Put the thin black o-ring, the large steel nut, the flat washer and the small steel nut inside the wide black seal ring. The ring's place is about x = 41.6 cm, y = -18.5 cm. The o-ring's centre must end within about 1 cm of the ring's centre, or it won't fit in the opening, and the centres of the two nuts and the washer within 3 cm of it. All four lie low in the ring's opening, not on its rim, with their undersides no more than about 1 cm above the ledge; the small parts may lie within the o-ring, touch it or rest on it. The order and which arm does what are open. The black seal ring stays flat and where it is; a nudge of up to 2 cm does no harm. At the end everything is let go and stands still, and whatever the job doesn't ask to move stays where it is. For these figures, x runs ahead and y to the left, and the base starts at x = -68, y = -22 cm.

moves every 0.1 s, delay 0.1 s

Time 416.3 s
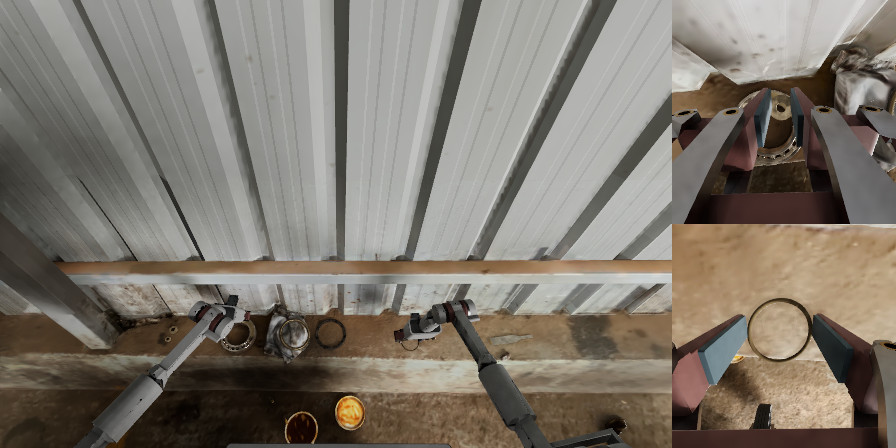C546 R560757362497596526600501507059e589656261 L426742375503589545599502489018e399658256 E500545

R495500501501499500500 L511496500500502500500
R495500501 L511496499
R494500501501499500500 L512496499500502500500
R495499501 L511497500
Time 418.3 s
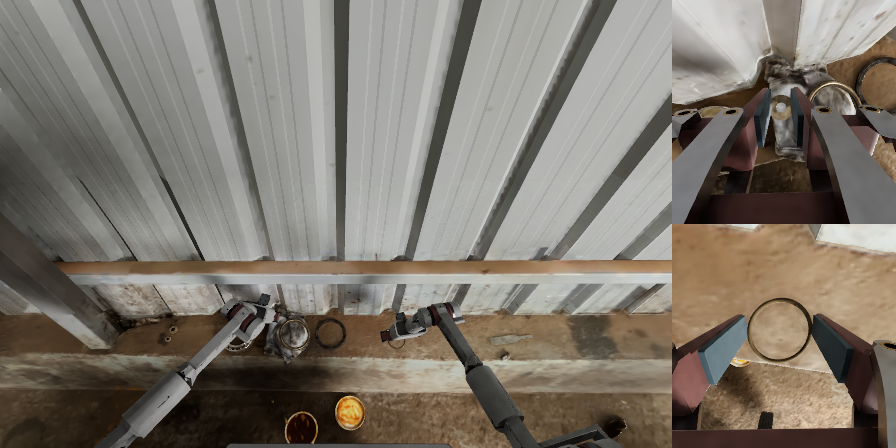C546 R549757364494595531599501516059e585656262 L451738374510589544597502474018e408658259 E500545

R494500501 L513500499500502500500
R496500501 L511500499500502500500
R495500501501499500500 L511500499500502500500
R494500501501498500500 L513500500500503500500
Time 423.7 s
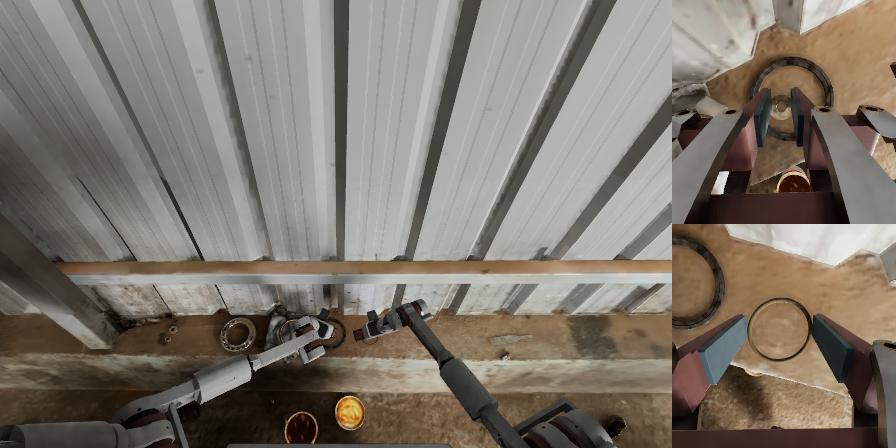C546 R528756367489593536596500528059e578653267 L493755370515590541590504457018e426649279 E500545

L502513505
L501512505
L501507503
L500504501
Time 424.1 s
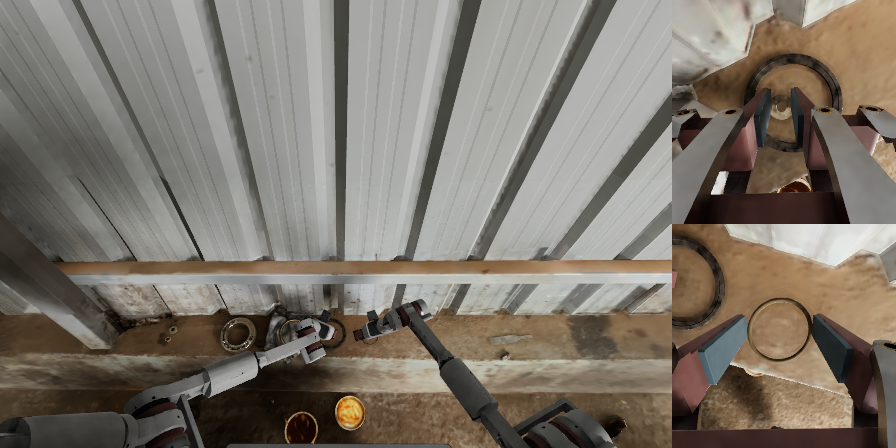C546 R528756367489593536596500528059e578653267 L494760372515590541590504457018e430646281 E500545

L501504500
L500503500500500500516
L500501501500500500516e497499503
L500500501500500500511
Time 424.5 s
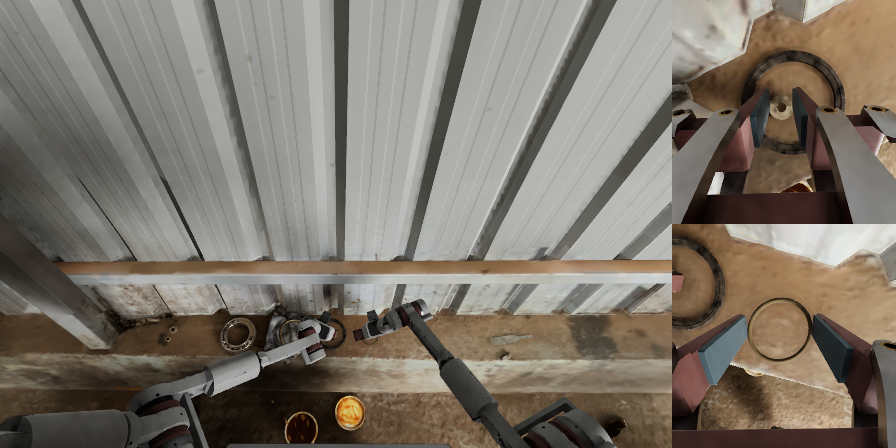C546 R528756367489593536596500528059e578653267 L494761372515590541590504457027e431646282 E500545

hold
hold
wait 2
L500494499
L500488499
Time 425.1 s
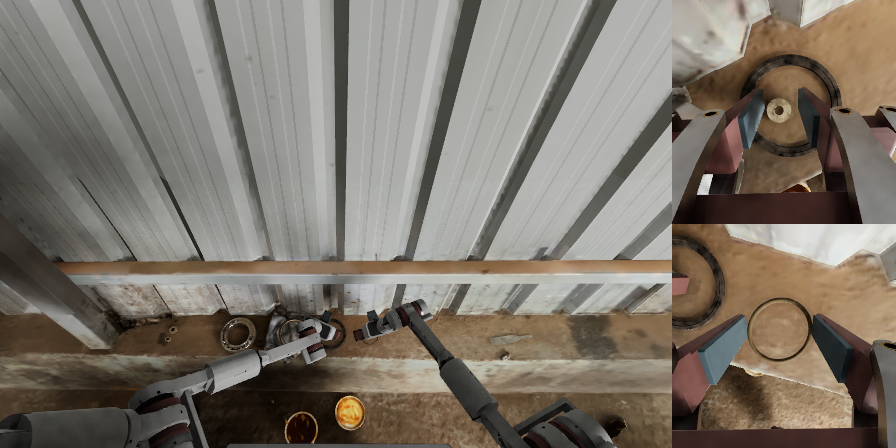C546 R528756367489593536596500528059e578653267 L495760373516590541590504457033e430645283 E500545

L500493500
L499493499500500500522
L499488498500501500522
L500487498500501499514
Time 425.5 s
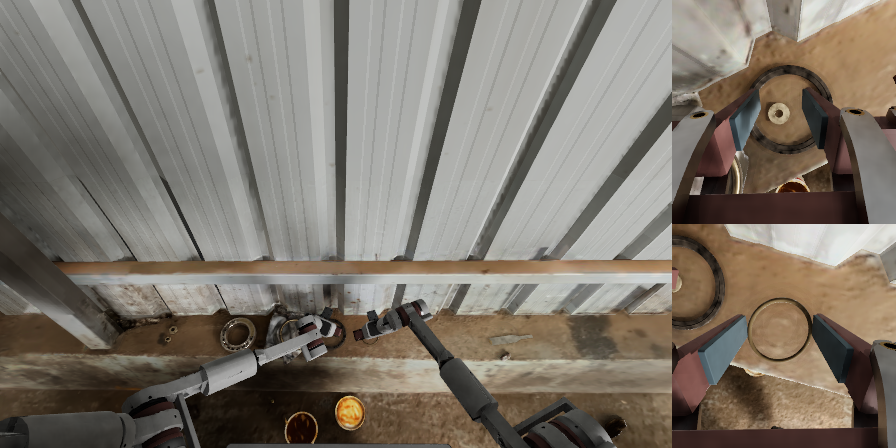C546 R528756367489593536596500528059e578653267 L496755373516589542590504457046e428647282 E500545

L499487498
L499487498
L499487498
L500493499
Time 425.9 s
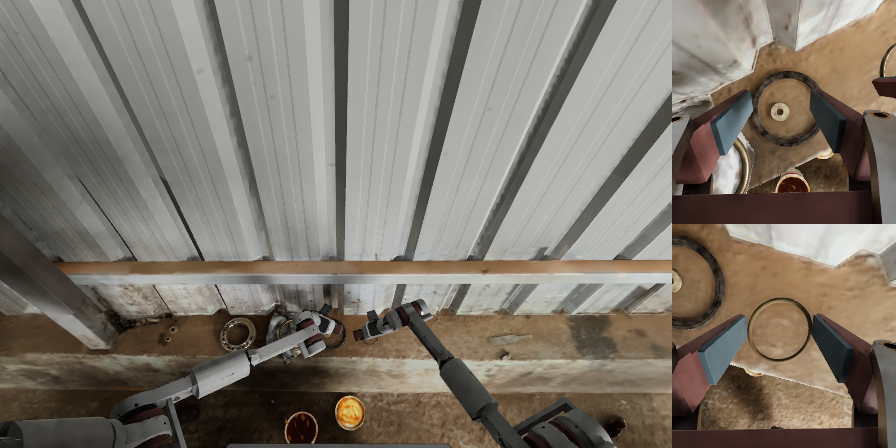C546 R528756367489593536596500528059e578653267 L495749372517589542590503457054e424648280 E500545

hold
hold
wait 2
L497497500500498500500e500502497
L487489500499493500500e497505491
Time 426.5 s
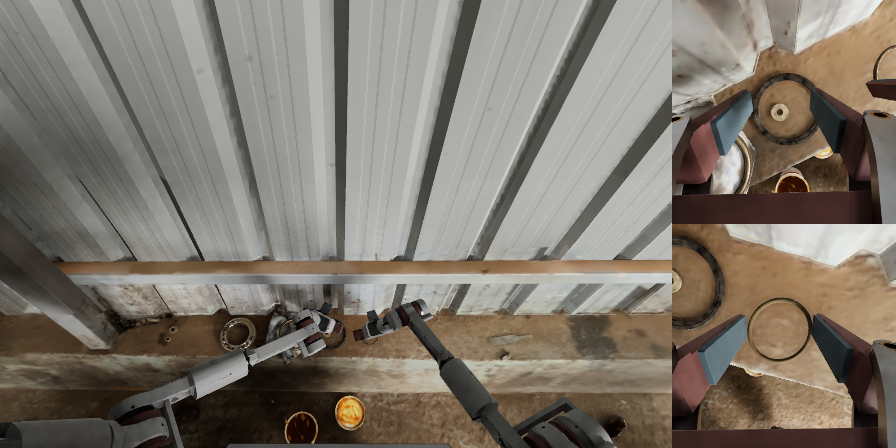C546 R528756367489593536596500528059e578653267 L495748372517589542590503457054e422649279 E500545

L473480500497487500500e494509484
L457474500496482500500e492511478
L443470497496479500500e490513474
L436468494497478500500e489512473
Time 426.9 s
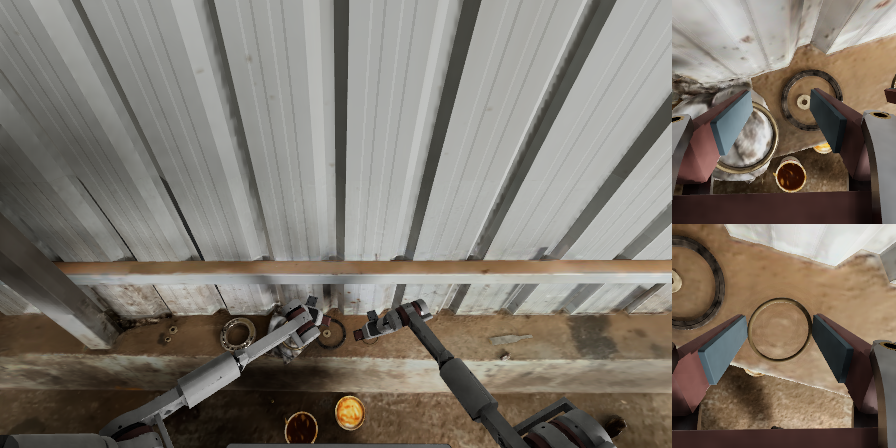C546 R528756367489593536596500528059e578653267 L481739372507591540597502477054e420652272 E500545

L432472490496478500500e490511474
L442478488497482500500e493508479
L465487492499490501500e496505487
L486496496499496501500e498502495
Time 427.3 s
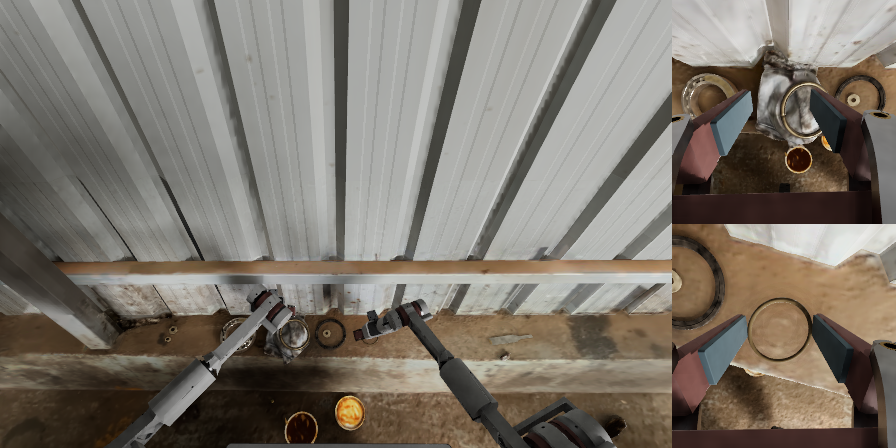C546 R528756367489593536596500528059e578653267 L455728368496593536600503505054e417656263 E500545

L498501499
hold
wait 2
L493507500e494500501
L472524500497500499500e479500503
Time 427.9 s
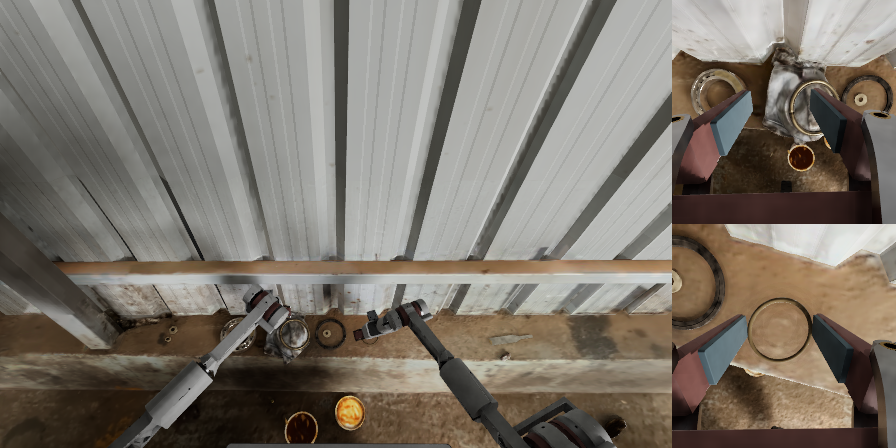C546 R528756367489593536596500528059e578653267 L453728367494593535600504507054e414656262 E500545

L443543500494498499500e461498507
L415552501493495499500e447494510
L390552501493492499500e437489511
L377541501495488498500e434484510
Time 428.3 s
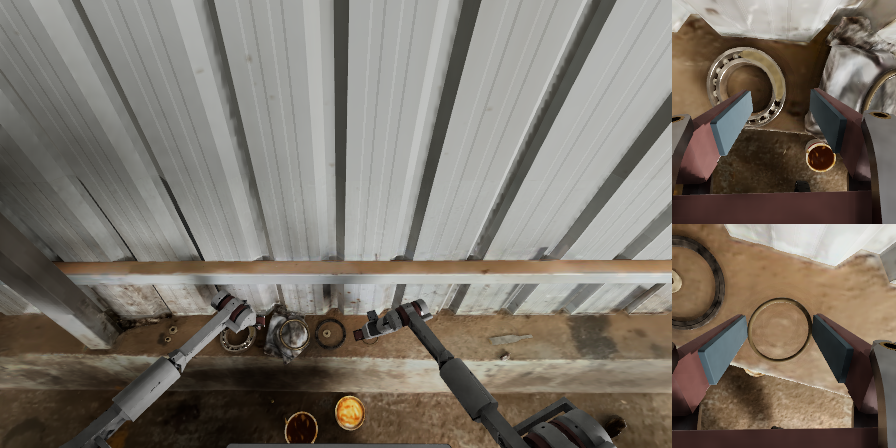C546 R528756367489593536596500528059e578653267 L426747366496596526599501511054e398655265 E500545

L369527505498485498500e435480508
L376513506501484499500e444478507
L399502505502487499500e456481504
L437498502501492500500e474487502
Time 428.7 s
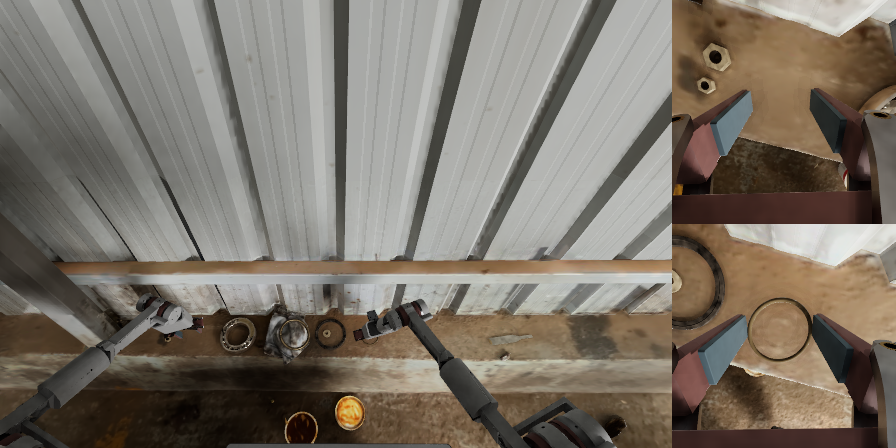C546 R528756367489593536596500528059e578653267 L376757368494597523595498532054e374647268 E500545

L475498502501496500500e490495502
L497499501
hold
hold
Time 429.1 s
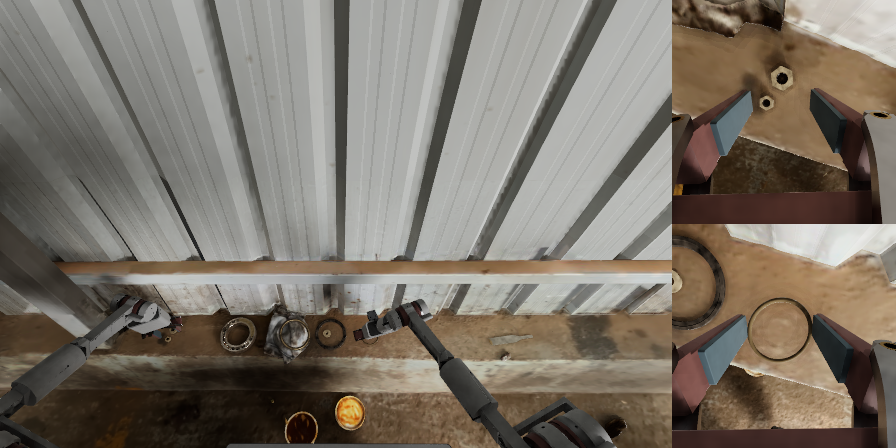C546 R528756367489593536596500528059e578653267 L364756368493597524593498537054e368644269 E500545

hold
R494500501500499500500 L500502501500500500495
R488500502 L499502501500500500495
R490499502 L499501501500500500494
R490499502501498500500 L500502502500500500494
R487500503 L500502502500500500494
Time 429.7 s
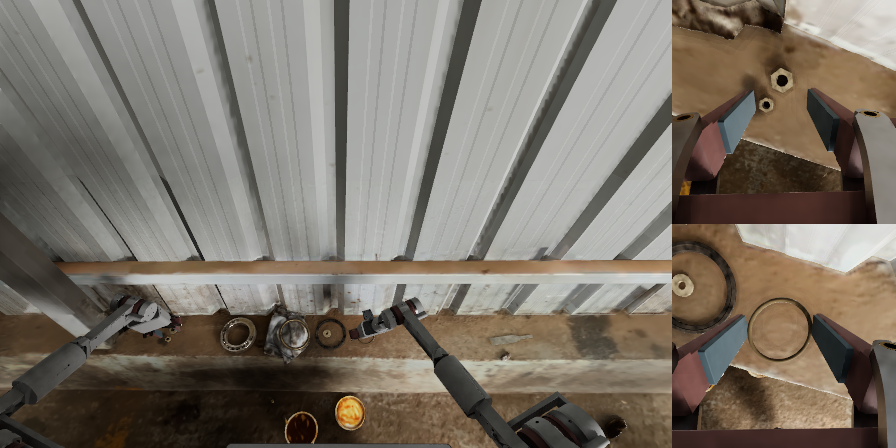C546 R524756368489593536596500529059e576652269 L363757369493597524593498537048e368644269 E500545

R489500502 L500502501500500500494
R490499502501498500500 L499502501500501500495
R488499503502497500500 L499502502
R490500501 L499501502
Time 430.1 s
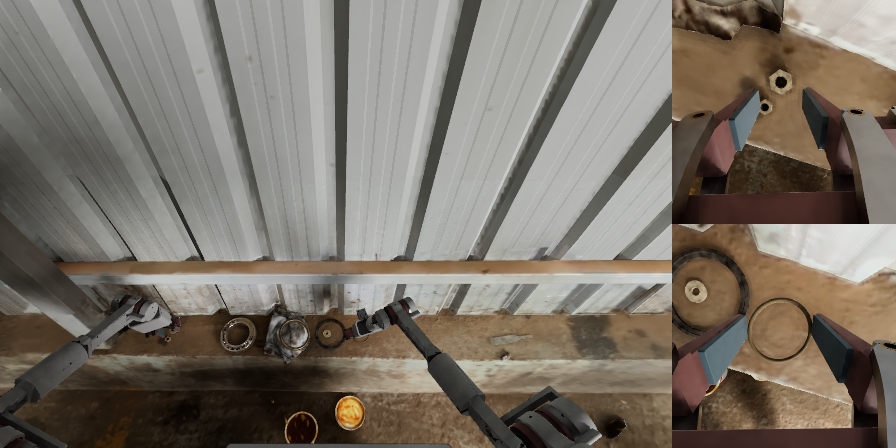C546 R519756369488592537595500531059e573651270 L363757370493597524593498537040e369644270 E500545

R490500501501497500500 L500501501
R487500502502496500500e500497507 L500502501
R490500502e501498507 L500502502
R492499503501498500500 L500502502
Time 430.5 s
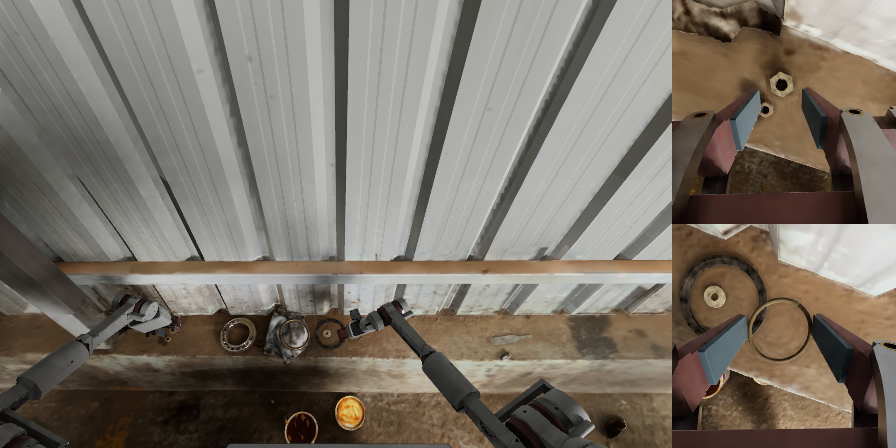C546 R514755370486591538593499535059e572650272 L363758370493597524593498537039e369644271 E500545

R488499503501497500500 L500502502
R491500502 L500502501
R490500502502497500500 L500502501
R489500502502497500500 L499502502
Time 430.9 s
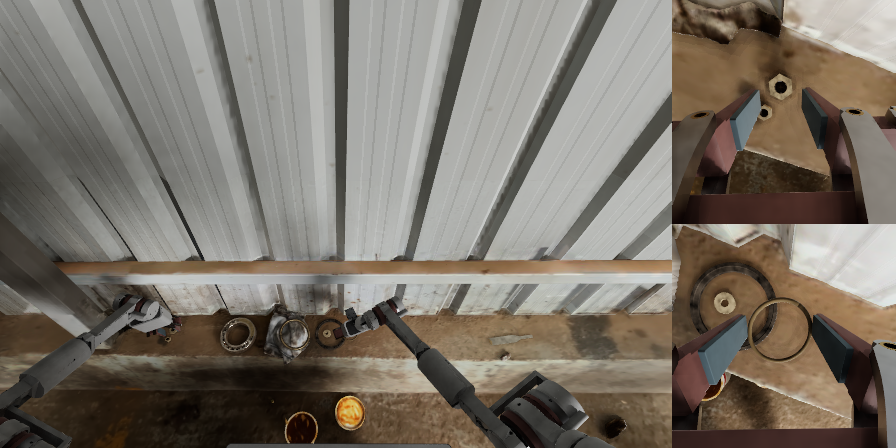C546 R511755371485591539592499538058e570648274 L363759371493597524593498537039e370643272 E500545

R490500501501498500500 L499501502
R491499502501498500500 L500501501
R491500502 L500502501
R491500502501498500500 L500502501
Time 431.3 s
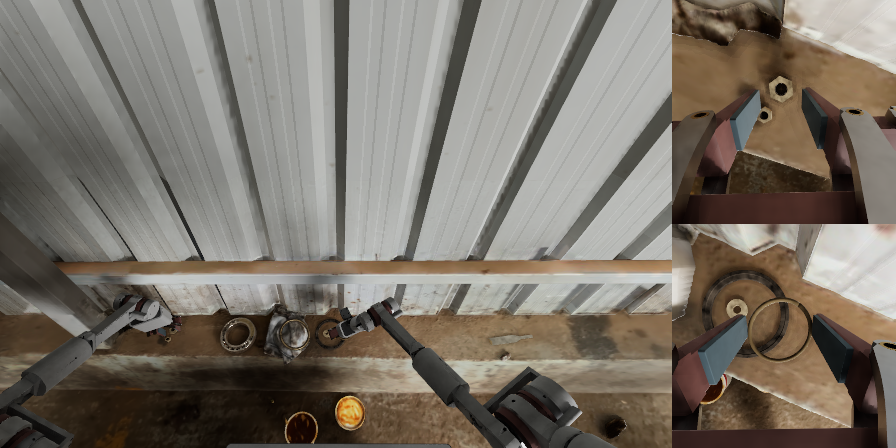C546 R507755372484590540591498541058e568647275 L363760371493597524593498537039e370643273 E500545

R492499501e501498505
R494500501e501498505 L500501501
R495500503501498500500
R494500501 L500501501
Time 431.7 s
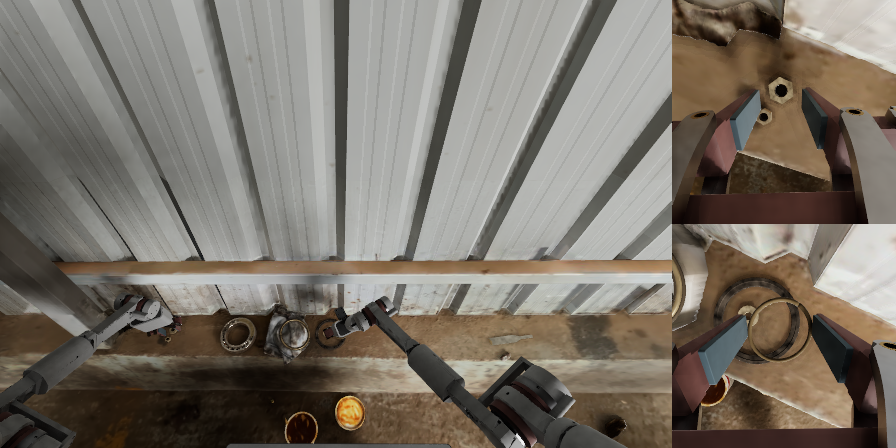C546 R503755372483589541590498543058e567646277 L363760372493597524593498537039e371643274 E500545

R495500500
R495500501 L500501501
R495500501501499500500
R497499501
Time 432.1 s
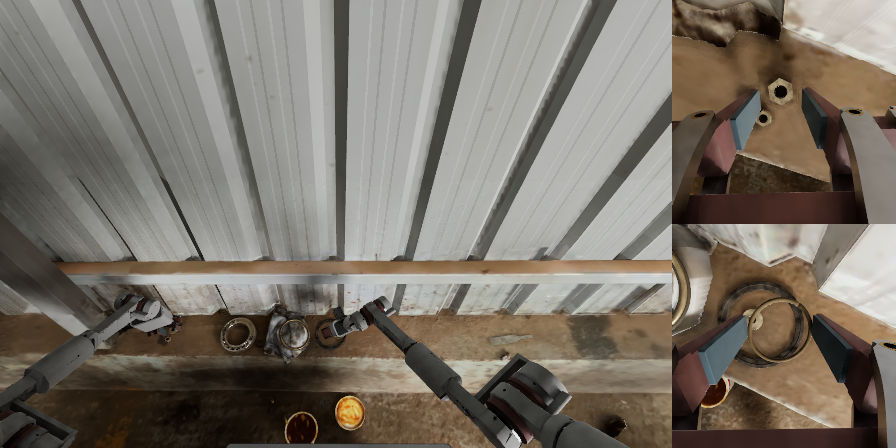C546 R501755373482589541590498544058e565645278 L363760372493597524593498537039e371643274 E500545

R497500500 L500501501
R496500501
R495500501
R495500501 L500501500
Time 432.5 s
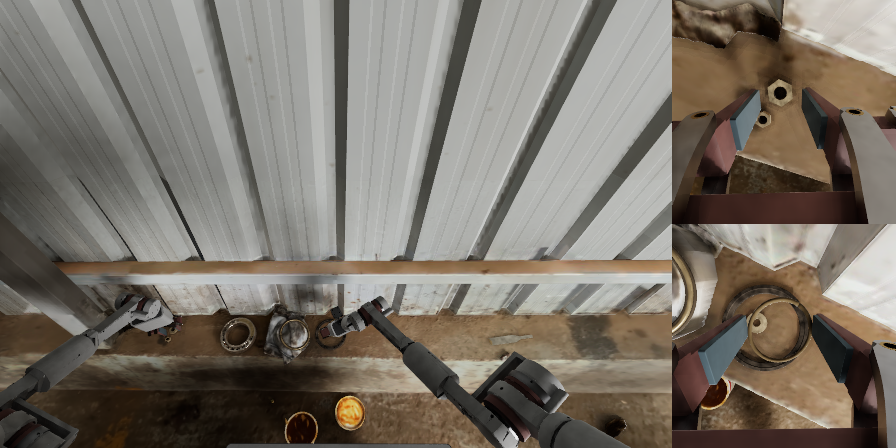C546 R500755373482589542589497545058e564644279 L363761372493597524593498536039e371643275 E500545

R496500500 L499501501
R496499501 L499501501
R496500501 L500501501
R496500501
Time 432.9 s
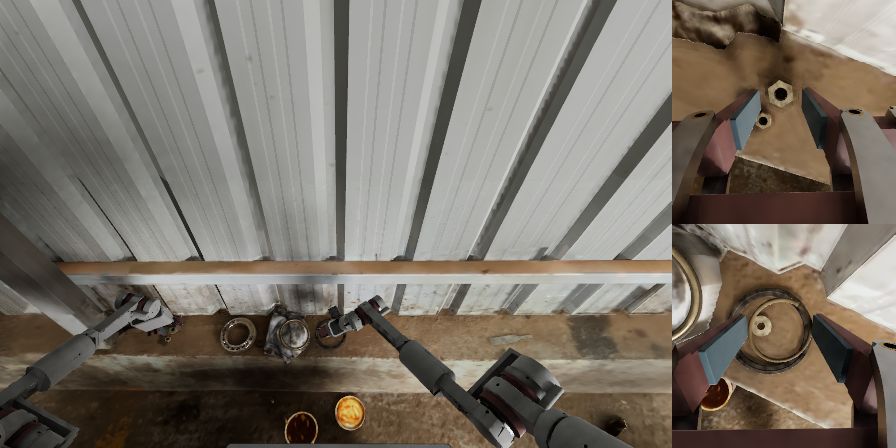C546 R498755373482589542589497545058e563643280 L362761372493597524593498536039e371643275 E500545

R498500500
Re504500503
Re504500503
R501499502
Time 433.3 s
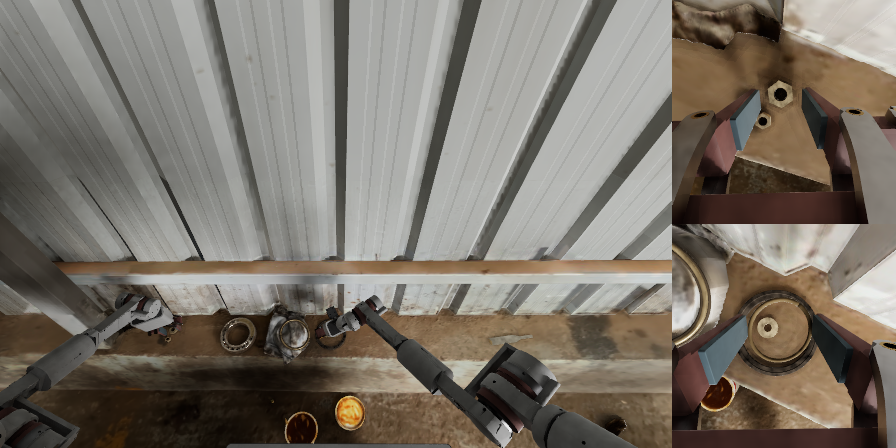C546 R496755373481589542589498545058e562642281 L362761373493597524593498536039e371643275 E500545

hold
hold
hold
hold
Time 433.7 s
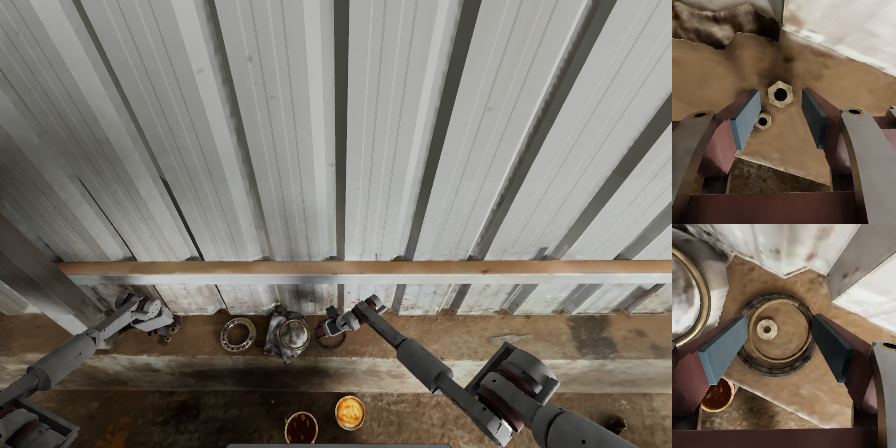C546 R496755373481589542589498545058e562642281 L362761373493597524593498536039e372643275 E500545

hold
hold
R499506499 L500501500
R499512498 L499502501
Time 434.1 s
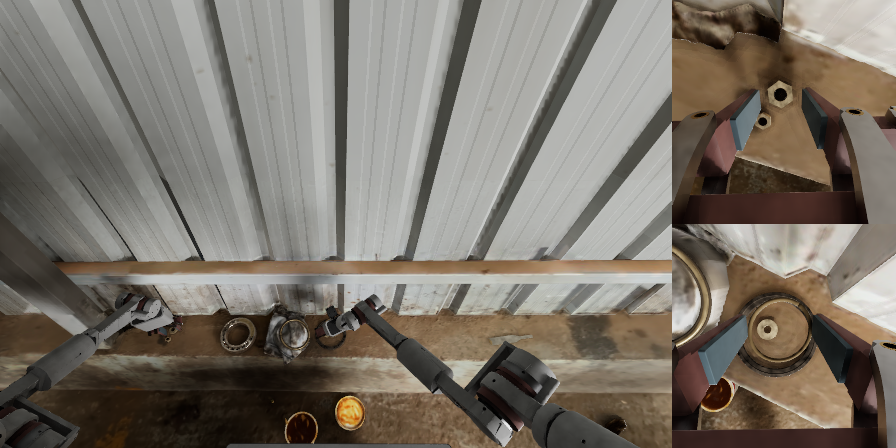C546 R497755373481589542589498545058e562641281 L362761373493597524593498536039e372643276 E500545

R499514497 L499502501
R497513498
R498512498 L500501501
R500509498
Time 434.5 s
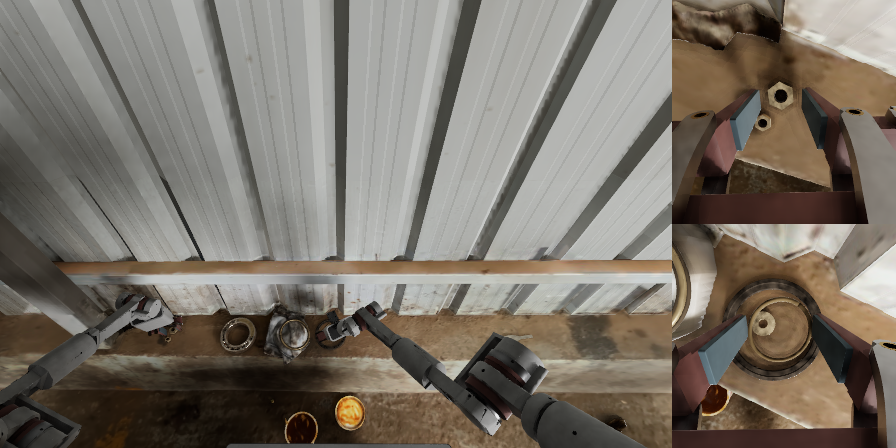C546 R497761372482589542589497545058e557637284 L362762373493597524593498536039e372642276 E500545

R499504500 L500503501
R499504500 L499504502
R499502500500499500514 L500503502500500500495
R499501500500499500508 L500502501500500500495
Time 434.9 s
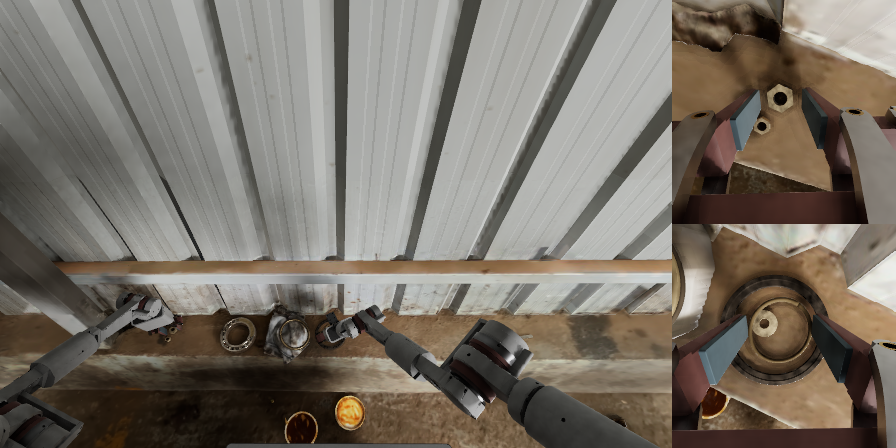C546 R496763373481589542589497545059e551631287 L362762373493597524593498536039e372642277 E500545

R499501499500500500505e497498501 L499501500500500500494
Re496496502 L499500500500500500494
L500500500500500500494
L500501500500500500494
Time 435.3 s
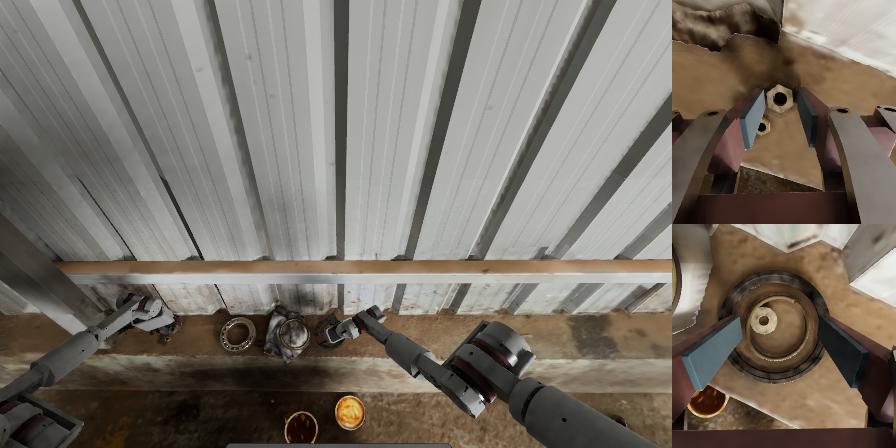C546 R496763372481589542589497545067e551631288 L362762374493597524593498536030e372642277 E500545

L499501500500500500494
L500500500500500500494
L500500500500500500494
L500501500500500500494
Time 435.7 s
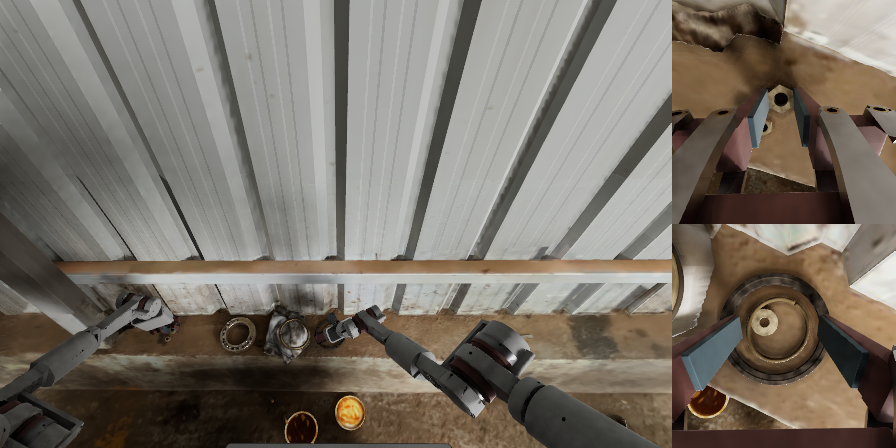C546 R496763372482589542589497545067e551631288 L362762373493597524593498536024e372642277 E500545

L500501500500500500495
L500500500500500500495
R501497499 L501499497500500500507
R501493499 L503499495
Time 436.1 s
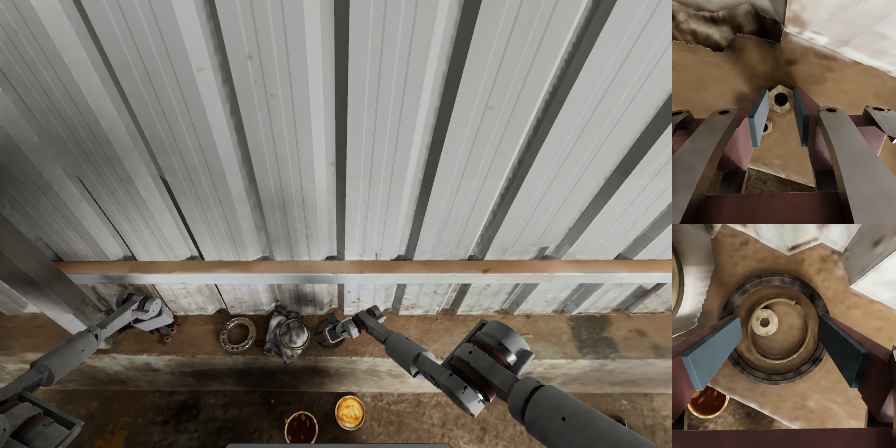C546 R495762373481589542589497546067e551632287 L362762374493597524593498536023e372642277 E500545

R498494501 L501500496
R501496498 L501494497
R501492497 L501488497
R501490498 L501487497
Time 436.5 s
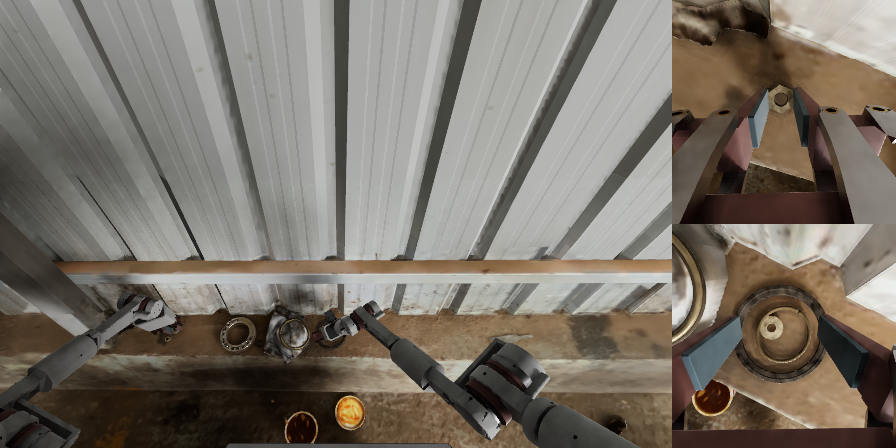C546 R495759372481589542589497546067e558639282 L365760373494597525593497536023e371643274 E500545

R503492496 L501488497
R503491497e516510496 L501488497
R502495498e512505501 L500492498
L499498499
